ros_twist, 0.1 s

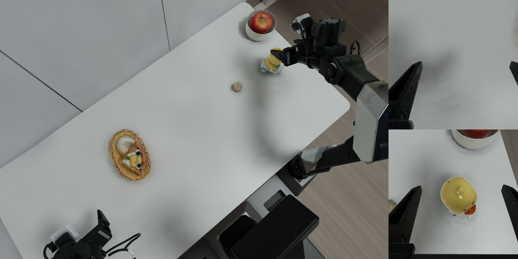R 343 -485 151, 72 -19 -67, -27 -96 0, 84. L 298 316 132, 71 3 -71, 4 -100 0, 91. Camera 173 33 839, 20 -16 -97, -63 -77 0

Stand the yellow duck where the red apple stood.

right_twist: {linear: {x: -0.003, y: 0.011, z: -0.069}, angular: {x: 0.00, y: 0.00, z: 0.00}}
right_gripper: {position: 0.084}
left_twist: {linear: {x: 0.000, y: 0.000, z: 0.000}, angular: {x: 0.00, y: 0.00, z: 0.00}}
left_gripper: {position: 0.091}
